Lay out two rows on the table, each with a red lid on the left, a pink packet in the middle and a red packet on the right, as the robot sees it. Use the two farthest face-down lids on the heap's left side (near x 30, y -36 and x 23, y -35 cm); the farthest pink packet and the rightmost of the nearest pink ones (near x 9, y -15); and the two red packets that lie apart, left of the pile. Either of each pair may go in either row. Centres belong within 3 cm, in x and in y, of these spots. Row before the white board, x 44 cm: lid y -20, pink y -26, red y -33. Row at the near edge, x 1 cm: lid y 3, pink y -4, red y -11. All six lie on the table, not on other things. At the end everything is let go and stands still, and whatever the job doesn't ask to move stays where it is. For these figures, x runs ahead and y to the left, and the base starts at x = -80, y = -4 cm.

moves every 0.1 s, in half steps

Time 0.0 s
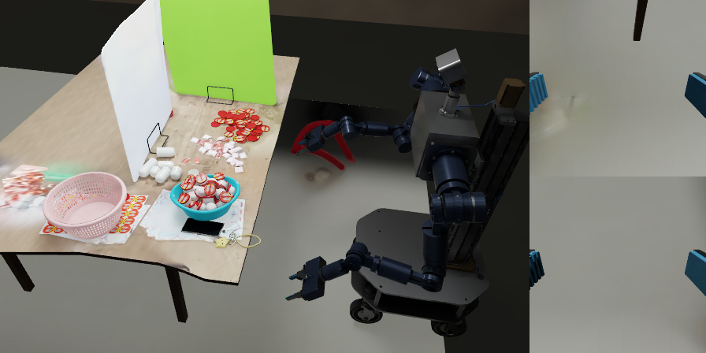C541 R545852711427567514520502598091e670813692 L524868500428569512517501598092e647816474 E500534

R501500504e501500504 B500500502
R505498517496504501500e504498511
R512498530492510501500e508496523
R518500543488514500500e514494534
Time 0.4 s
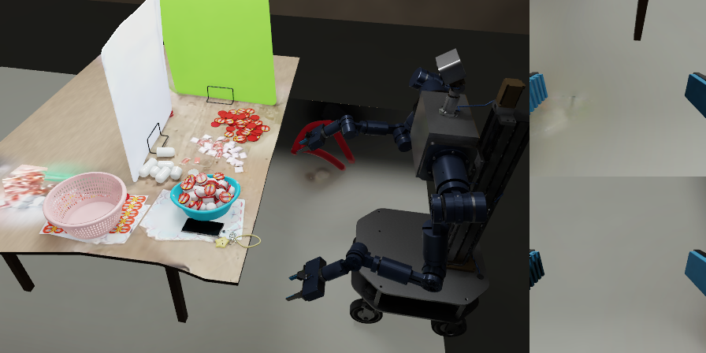C541 R547852714427567514524506597091e672812696 L524868500428569511517502599092e647816474 E500534

R523498557486514501500e519492545
R529494568482518501500e524488554
R537492577478522502500e532484563
R542486584476524502500e538476572
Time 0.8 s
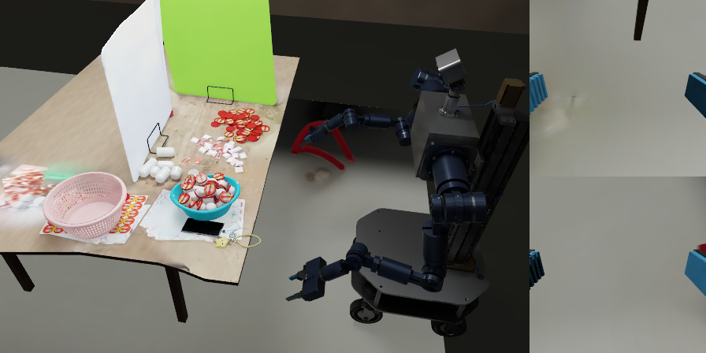C541 R553851727428568513537521591092e678809708 L524868500428569511517502599092e647816474 E500534

R547480587476526502500e541468580
R551472588474526503500e546460583
R557466587472528501500e548450585
R560458584469530500500e551440586
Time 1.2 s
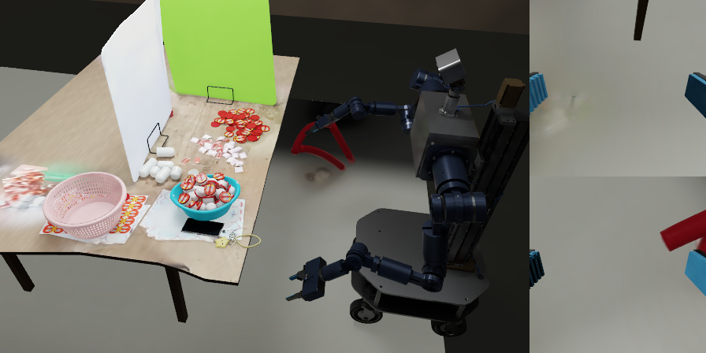C541 R564845744430570512553540575092e688800725 L524868500428569511517501599092e647816474 E500534

R562450580467530500500e553428586
R564442571467532500500e554416582
R567438563467532498500e555404577
R567434553467532496500e552394572
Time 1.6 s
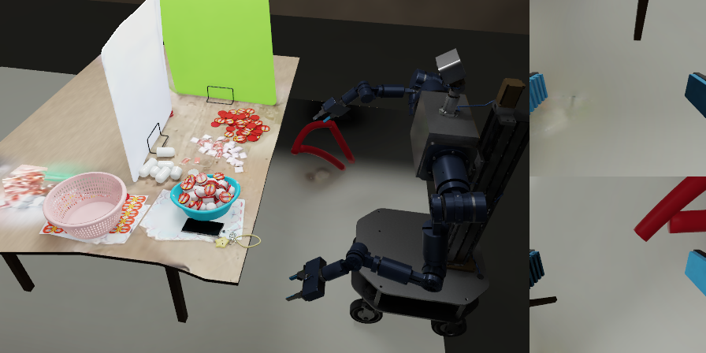C541 R578834757434574509569555547092e699781742 L524868500428569511517501599092e647816474 E500534

R567428541464534494500e548384562
R568426528466534492500e544374553
R568426516466536490500e541366543
R568428504467538486500e534360530
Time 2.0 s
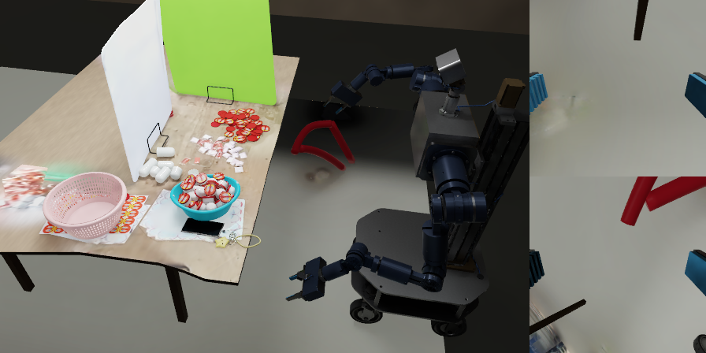C541 R593819761441581505581558511092e708755752 L524868500428569511517501599092e647816474 E500534

R568430492468538483500e526356518
R570432483470540483500e521354504
R569438475472542481500e515356493
R567444465474544478500e505358481
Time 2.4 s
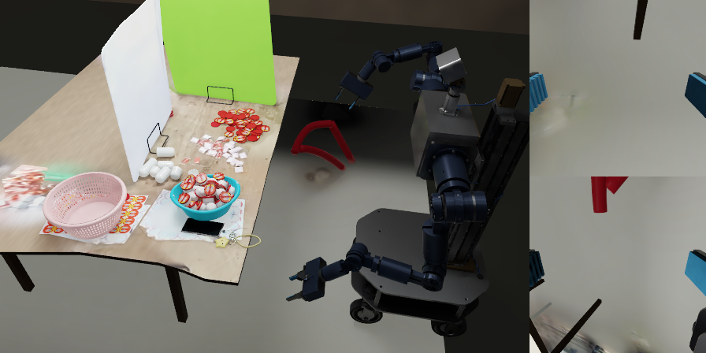C541 R608807756455589501586544472092e711725753 L524868500429569512517501598092e647815474 E500534

R566442463476546478500e500358469 L500494500e500508498
R567454457478546478500e492368457 Le500516498
R565462453481548477500e489382449 L500512500
R563462454485548476500e482390446
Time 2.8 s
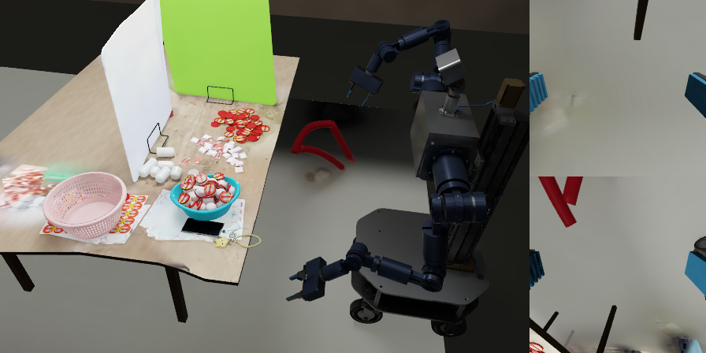C541 R622798746471596498574522437091e709698744 L524868500429569511517501599092e647816474 E500534

R560468452488548478500e479400441
R556474453490546479500e476408437
R553478458492544479500e474420436
R549480458494544481500e474432438
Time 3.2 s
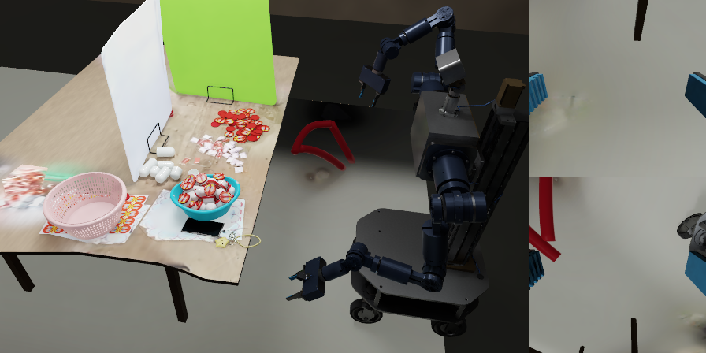C541 R635793735486599498550505414091e704679732 L524868500428569511517501599092e647816474 E500534

R546482461499540484500e476442439
R538486466499536486500e477450443
R533490471500532488500e478460449
R528492476500528490500e482470457
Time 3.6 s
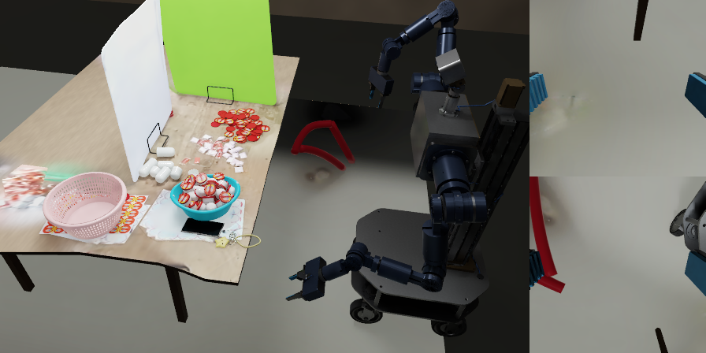C541 R644790728496600499526500403091e699670721 L524868500428569511517501599092e647816474 E500534

R519492482501522492500e486478466
R512494488501516496500e489484476
R507498495502508498500e495492487
Re499498496
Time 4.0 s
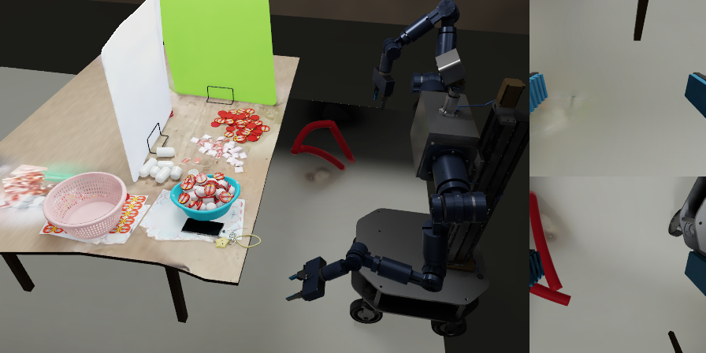C541 R647789725500600499517499401091e697666716 L524868500428569511517501599092e647816474 E500534

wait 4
B504498505
B509496510
B514495514
B517493517
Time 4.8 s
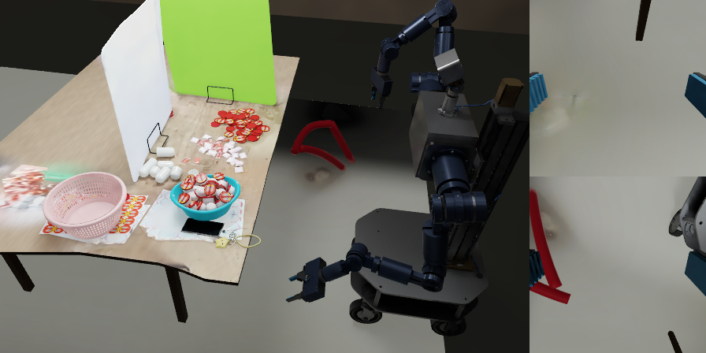C541 R643789726500600499518499402091e694666717 L524868498428569510515501599092e647816474 E500534

B519492517
B519492518
B519492518
B520492518
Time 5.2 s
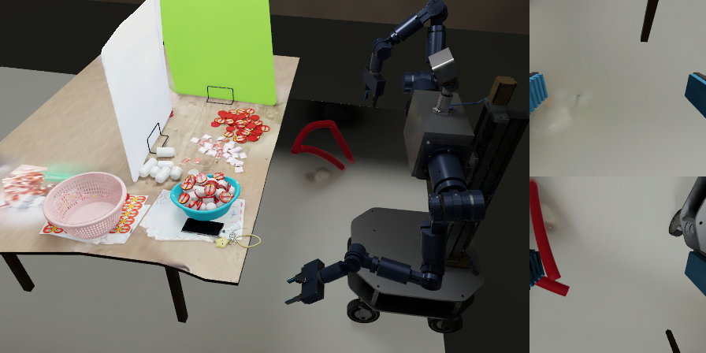C541 R634789727500600499521499402091e685666720 L522868495428569508512501599092e647816475 E500534

B520492518
B520492518
B519491518
B519491519
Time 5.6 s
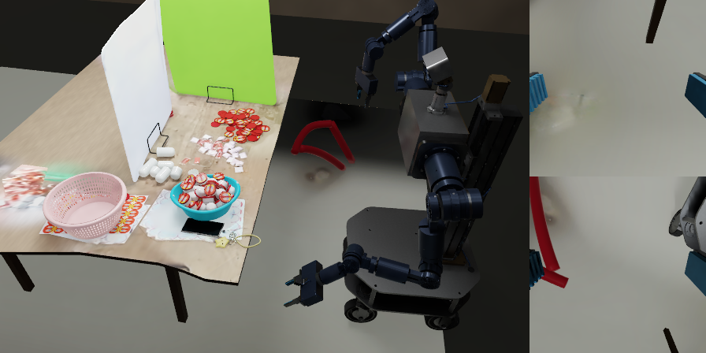C541 R625789727500600499524499403091e676666722 L521868493428569506509501600092e646816477 E500534

B519491519
B519492518
B519492518
B519492518
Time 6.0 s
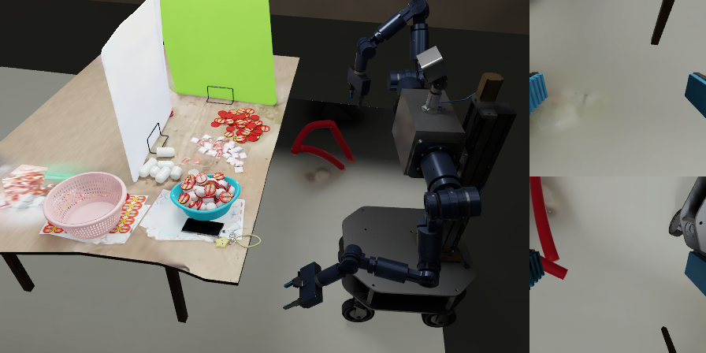C541 R616789728500600499527499404091e667666724 L520868490428569503506501600092e645816478 E500534

B519492518
B520492519
B520492518
B520491518
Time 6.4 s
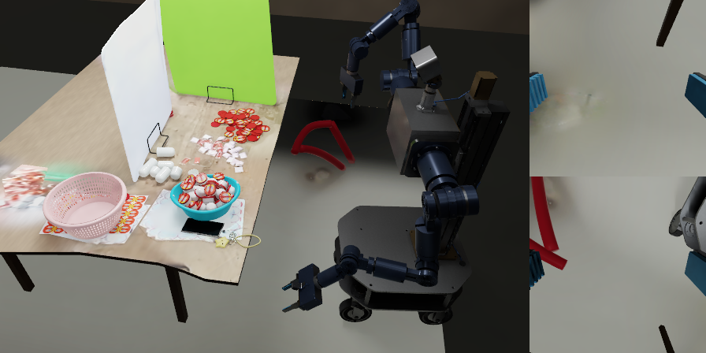C541 R606789728500600499531499405091e658666726 L518868487427569501502501600092e644816479 E500534

B519491518
B519491518
B519491519
B519492519
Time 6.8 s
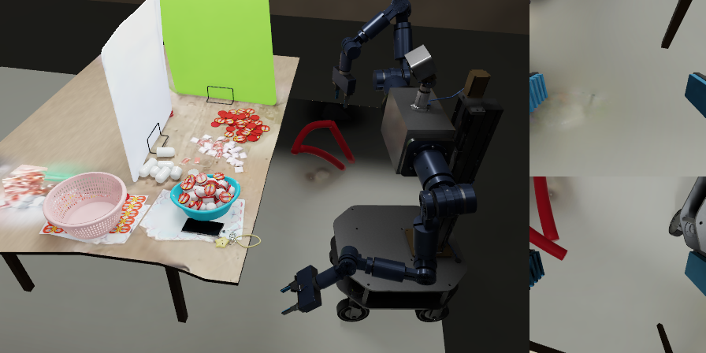C541 R597789728500600499534499406091e648666728 L517868484427569498499501600092e643816481 E500534

B519492518
B519492518
B519492518
B519491518
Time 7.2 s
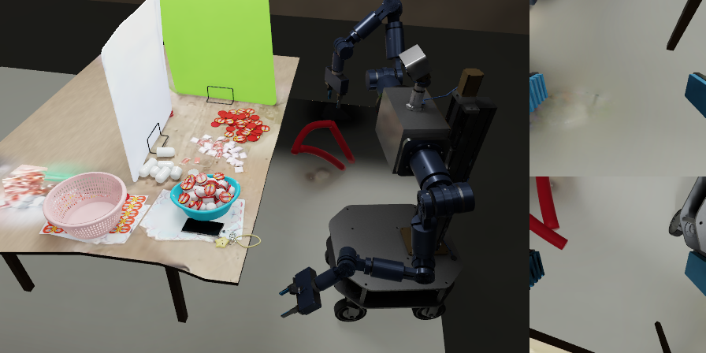C541 R589789728500600499536499407091e640666729 L516868481428569496496501600092e642816482 E500534

B519491518
B519491518
B519491519
B519492518
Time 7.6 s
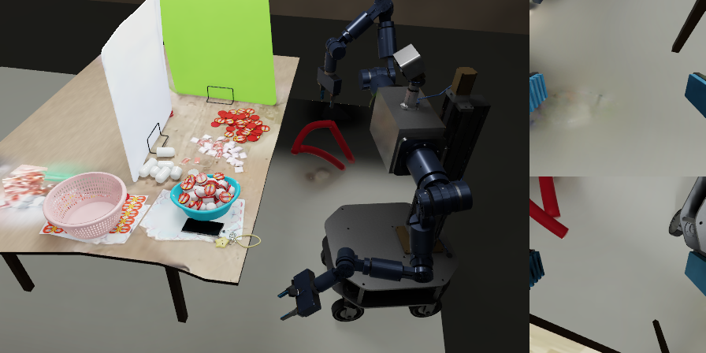C541 R580789727500600499539499408091e631666730 L515868479428569494493501600092e641816483 E500534

B519492519
B519492518
B519491518
B519491518
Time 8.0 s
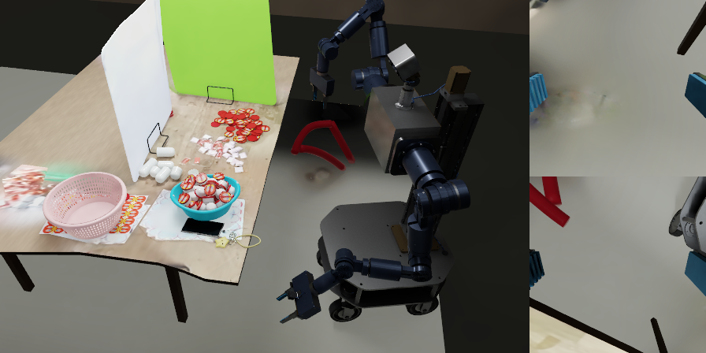C541 R569789726500600499543499410091e621666731 L514868475428569491489501599092e640816484 E500534

B519491518
B519491518
B519492519
B519492519
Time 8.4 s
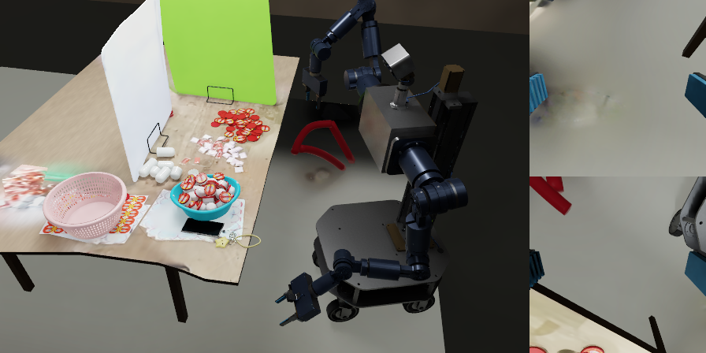C541 R560789724500600499546499411091e611666731 L513868472428569489486501599092e638816485 E500534

B519492518
B519491518
B519491518
B519491518
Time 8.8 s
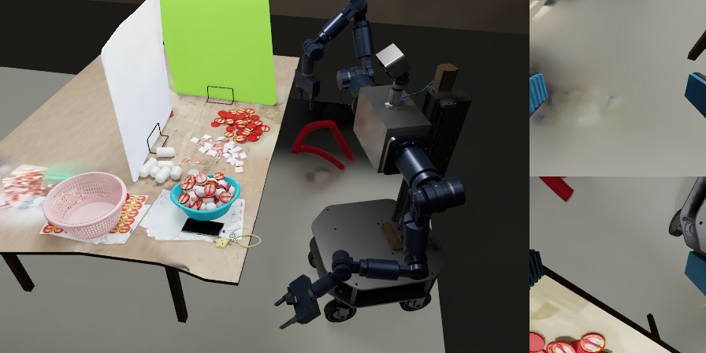C541 R551789723500600499549499413091e602666731 L513868469429569486482501598092e637816486 E500534

B519491518
B519491518
B519492519
B519492519
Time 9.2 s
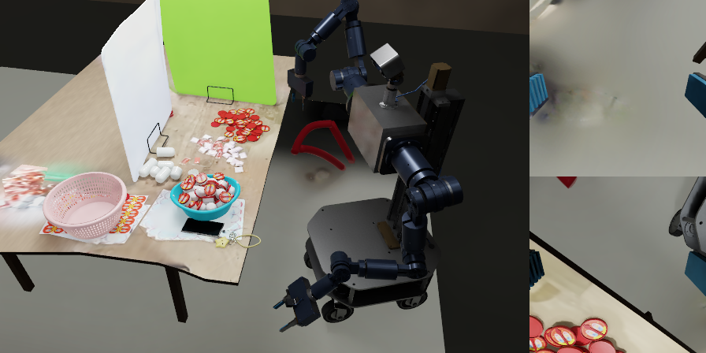C541 R543789721500600499551499414091e594666731 L512868466429569484479501598092e636816487 E500534

B519492519
B519492518
B519492518
B519492518
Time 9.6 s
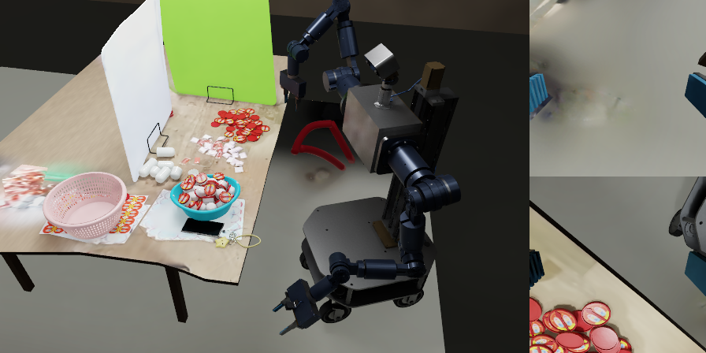C541 R533789719500600499555499416091e583666730 L512868463430569482476501597092e635816488 E500534

B519492518
B519492518
B515494513
B510496508
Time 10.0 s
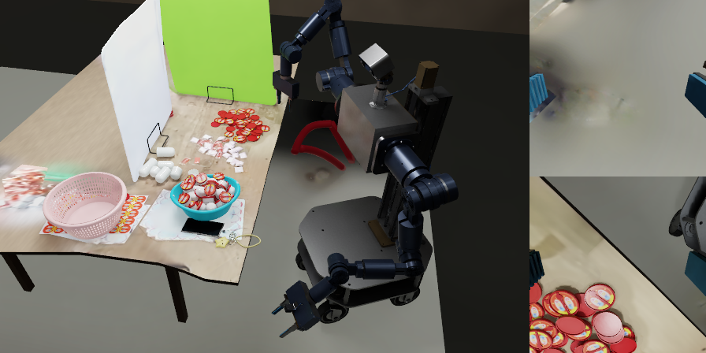C541 R525789717500600499557499418091e575666730 L511868460430569480473501596092e634816490 E500534

B506498505
hold
hold
hold
hold
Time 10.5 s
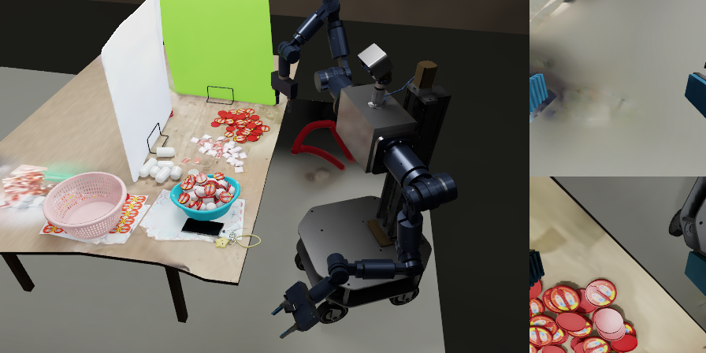C541 R523789716500600499558499418091e573666730 L511868460431569479472501596092e633816490 E495535

E242538
E242538
E284516
E354501
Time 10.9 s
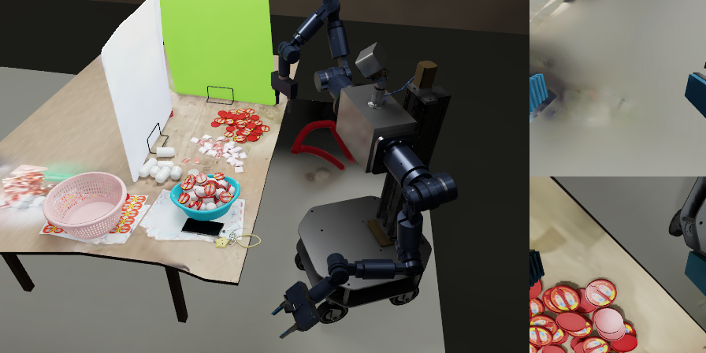C541 R523789716500600499558499418091e573666730 L511868460431569479472501596092e633816490 E462541

E425501
E480501
hold
hold
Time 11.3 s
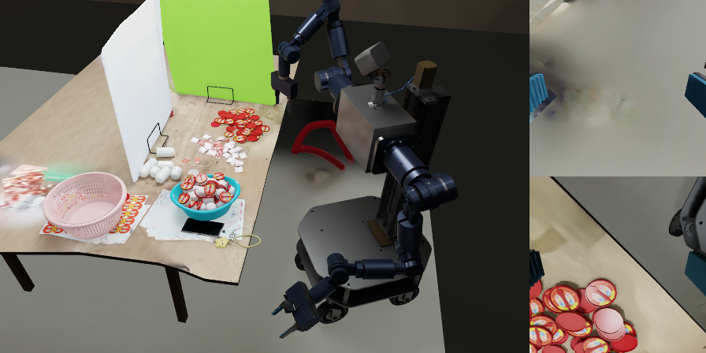C541 R523789716500600499558499418091e573666729 L511868460431569479472501596092e633816490 E449541

R493498500503502500500e495498494
R472492503507506502500e479492478
R448486503510512503500e460484460
R425482496514516505500e439482441
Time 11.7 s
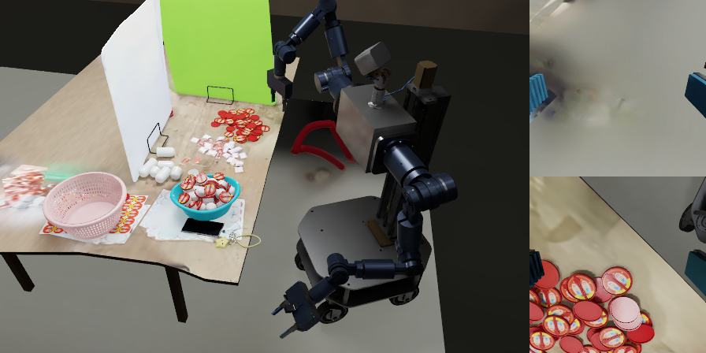C541 R515787717498600505552505415091e566664723 L511868460431569479472501596092e633816490 E449541

R405484478515518507500e420486425
R391492453512516506500e404494414
R388508421508514507500e396508405
R392528390504512505500e392522400
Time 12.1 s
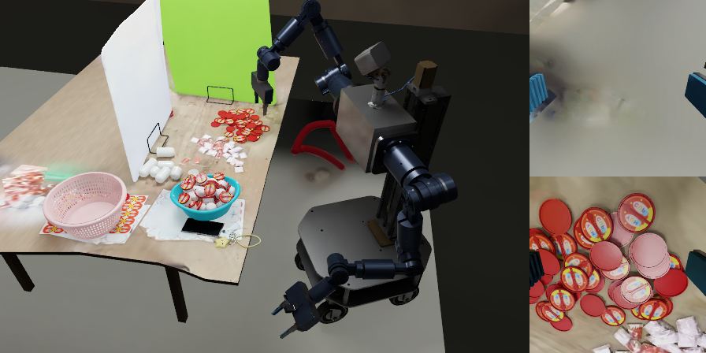C541 R492786704494599513540514410091e547664705 L511868460431569479472501596092e633816490 E449541

R405546364498510501500e391538399
R427564343492510499500e399552403
R454576336488510497500e412560411
R477578341487508492500e426564423
